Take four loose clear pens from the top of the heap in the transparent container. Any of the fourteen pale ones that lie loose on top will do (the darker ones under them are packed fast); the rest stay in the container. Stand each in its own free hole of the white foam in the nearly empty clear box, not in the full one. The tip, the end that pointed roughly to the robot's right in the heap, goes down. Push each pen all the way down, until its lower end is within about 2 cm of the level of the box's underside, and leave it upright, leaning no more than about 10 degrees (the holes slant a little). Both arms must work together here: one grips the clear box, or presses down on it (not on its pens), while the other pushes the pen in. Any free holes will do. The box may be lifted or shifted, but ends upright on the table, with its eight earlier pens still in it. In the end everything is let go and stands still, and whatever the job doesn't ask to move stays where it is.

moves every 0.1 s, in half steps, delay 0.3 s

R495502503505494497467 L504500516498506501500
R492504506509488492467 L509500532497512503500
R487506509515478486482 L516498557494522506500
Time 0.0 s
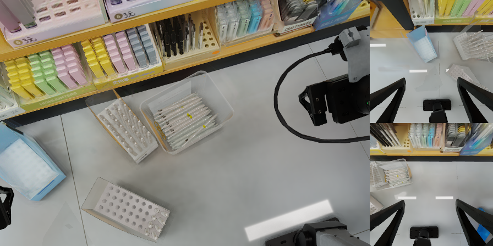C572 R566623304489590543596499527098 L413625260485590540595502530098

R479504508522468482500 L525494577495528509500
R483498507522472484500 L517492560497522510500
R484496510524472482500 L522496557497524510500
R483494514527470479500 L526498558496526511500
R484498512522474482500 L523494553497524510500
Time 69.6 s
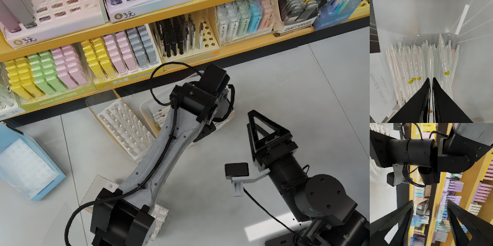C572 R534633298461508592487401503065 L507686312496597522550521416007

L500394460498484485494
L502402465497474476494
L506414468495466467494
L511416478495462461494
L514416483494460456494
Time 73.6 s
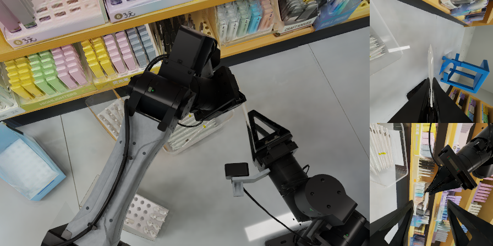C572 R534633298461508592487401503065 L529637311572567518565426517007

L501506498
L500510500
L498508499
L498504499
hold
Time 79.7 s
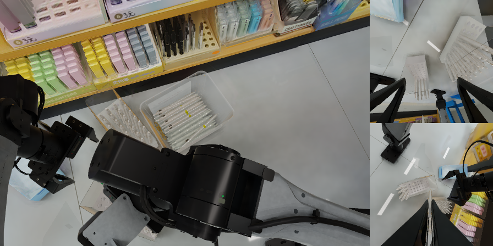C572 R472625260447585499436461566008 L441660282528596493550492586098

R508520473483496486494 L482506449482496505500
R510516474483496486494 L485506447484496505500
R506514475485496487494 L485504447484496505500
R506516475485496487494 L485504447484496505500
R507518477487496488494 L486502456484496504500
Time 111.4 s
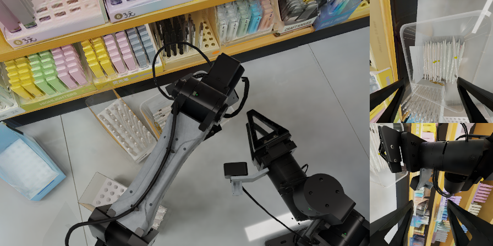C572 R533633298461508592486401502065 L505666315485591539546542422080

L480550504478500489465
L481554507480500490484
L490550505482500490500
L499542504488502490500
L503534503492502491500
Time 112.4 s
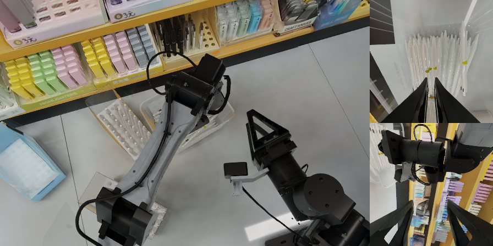C572 R533633298461508592486401502065 L501686315487597522547526416015

L502478515509500490500
L502476513509500492500
L502476513507500492500
L502476513507498492500
L502476513507498492500
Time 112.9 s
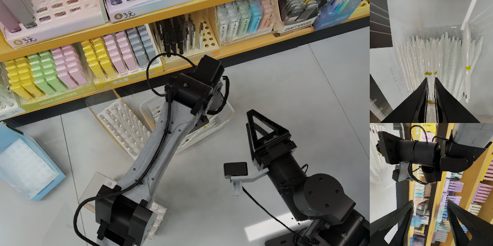C572 R533633298461508592486401502065 L501686317489596524547526416015

L501478511507498492500
L501480509506498494500
L502480507504500493500
L501480504504500495500
L502480501
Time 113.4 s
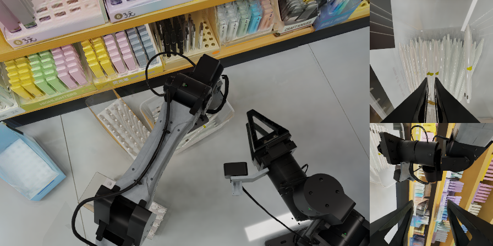C572 R533633298461508592486401502065 L501686318490596526548527417015

L502482501
L502488499
hold
L499506498
L499508498
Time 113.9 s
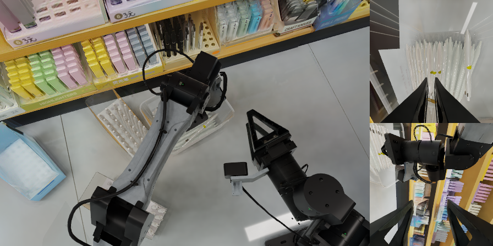C572 R533633298461508592486401502065 L502682319493596528549528417015

L501506498
L501506498
L501506498
L501506498
L501506498
L501506498
L501506498
L501512498
L500518500
L500524500
L501528502
L503524505
L503516509
L504512507
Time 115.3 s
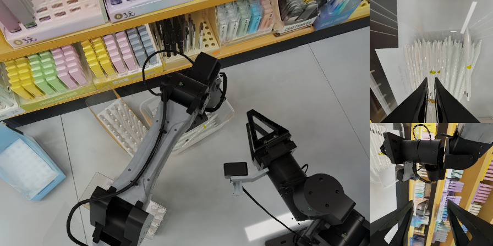C572 R533633298461508592486401502065 L501685318492596525549526417015

L504512507
L504512507
L504512507
L504512507
L504512507
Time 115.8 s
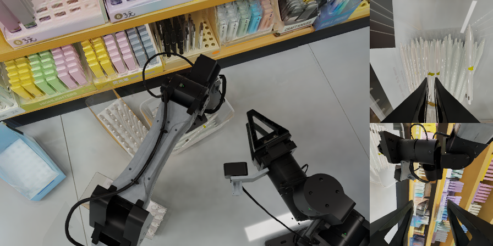C572 R533633298461508592486401502065 L501686318492596526549526417015

L504512507
L503512505
L501512502
L500512500
L499508498
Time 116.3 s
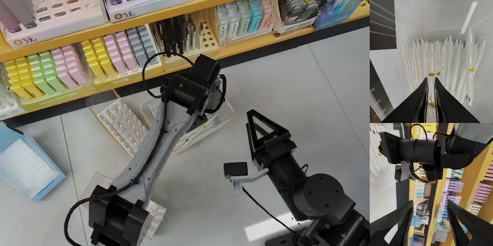C572 R533633298461508592486401502065 L502686319493596528549528417015

L499506496
L499506496
L499504498
L499506498
L499504498
L499504496
L499504498
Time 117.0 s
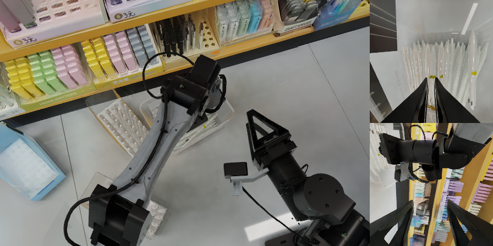C572 R533633298461508592486401502065 L502687319493596528549528417015

L499504498
L499504498
L499504498
L499502498
L499502498498500501485
L499502498498500499485
L499502498498500499487
L499502498500500500488
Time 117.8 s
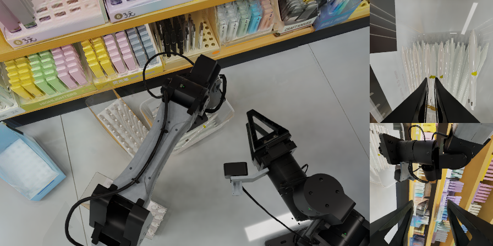C572 R533633298461508592486401502065 L502687319493596528549528417014

L499502498500500500488
hold
hold
hold
hold
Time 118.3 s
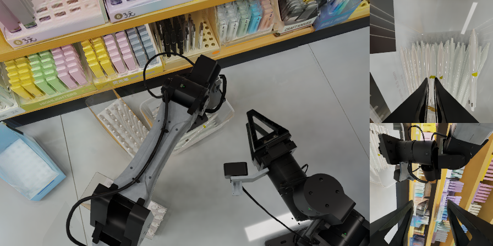C572 R533633298461508592486401502065 L502687319493596527549527417014

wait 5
L499498498500500500514
L499498498500500500505
hold
L496496501501498502495
L499496498
L499496498
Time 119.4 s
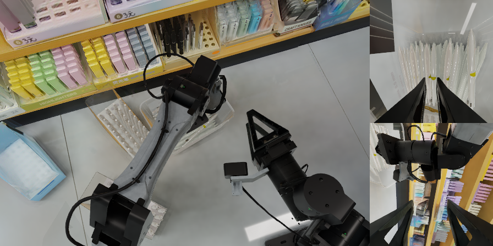C572 R533633298461508592486401502065 L502688319493596527549527417018

L499496498
L499496498
L499496498
L499496498
L498496499
L500496500
L500496500
L500496500
L499496502
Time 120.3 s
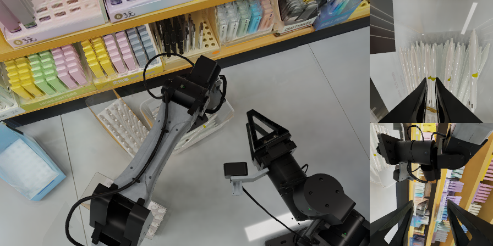C572 R533633298461508592486401502065 L502688319493596528549528417018

L501496504
L503496505
L503496505
L504498507
L504496507
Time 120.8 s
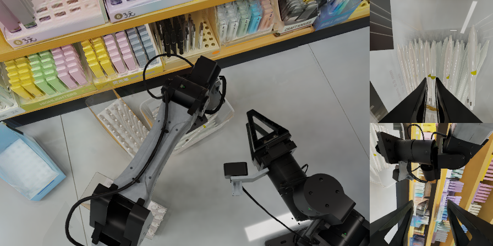C572 R533633298461508592486401502065 L501688318492596526549526417018

L504498507
L506480506
L507462504
L509432492504500499500
L503412476503500503500
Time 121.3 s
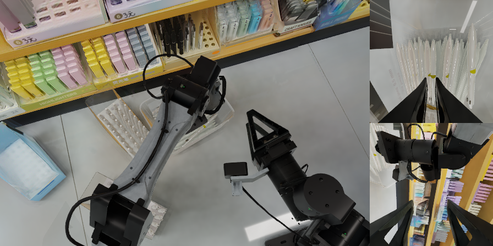C572 R533633298461508592486401502065 L501687318492596526549526417017

L505404462511500512500
L511404457519500520500
L506438460513500521500
L501440482514500510500
L489450496511498504500
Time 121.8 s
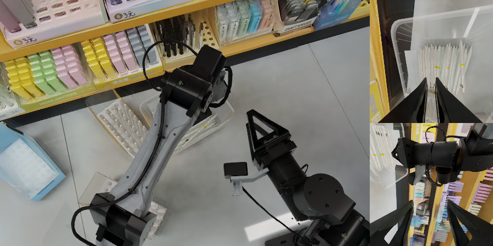C572 R533633298461508592486401502065 L504674317490594532548533419017

L481458500508496502500
L483458501508496500500
L485458502509496499500
L489462503507498498500
L493470502505498497500
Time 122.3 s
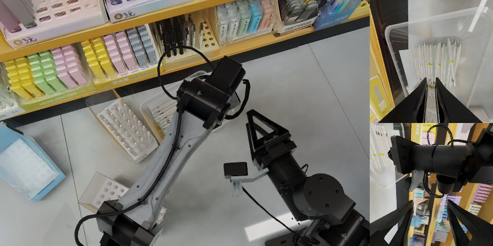C572 R533633298461508592486401502065 L506672314485592535545538419017

L499488502
hold
L501510496
L501510496
L501508498
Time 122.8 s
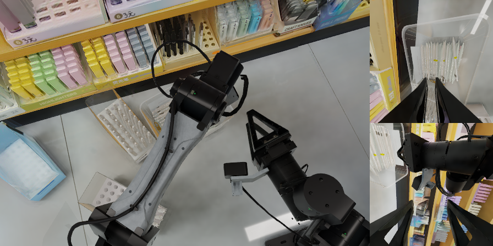C572 R533633298461508592486401502065 L505665315486591539547541421017

L501508498
L502506499
L504506501
L504506501
L503506503
L504508501
L504506501
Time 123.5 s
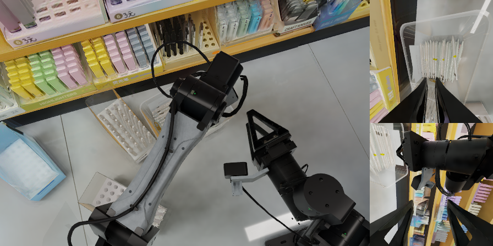C572 R533633298461508592486401502065 L504666314486591538546540421017

L504508501500502500540
L504508501500502500540
L504506501500502500540
L504496501502502499540
L503492503502502499533
L502492501502500499514
